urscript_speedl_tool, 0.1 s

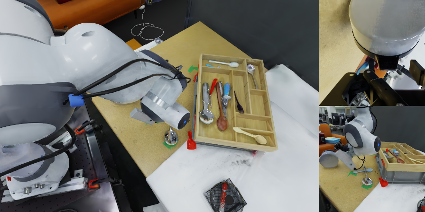R -125 682 469, -62 39 68, -58 -81 -7, 58. Camera 791, 0 88 47, 100 0 0

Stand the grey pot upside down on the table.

speedl(in_tool([0.000, 0.000, 0.000, 0.00, 0.00, 0.00]), a=5)
rq_move(89)
